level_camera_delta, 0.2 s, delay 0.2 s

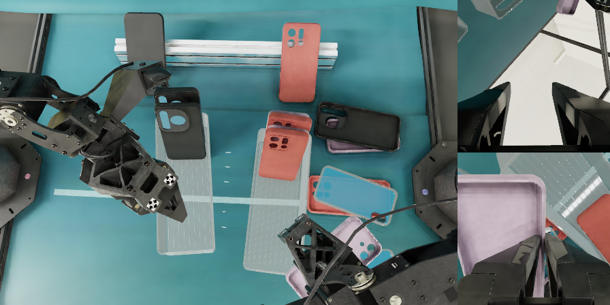R 111 617 22, -10 97 23, -64 -24 73, 2. L -84 506 79, 58 72 -37, 61 -69 -38, 33. Camera 790, -2 96 28, 100 2 0

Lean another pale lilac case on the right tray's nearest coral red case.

R450459490519467506498 L501497500500500499501
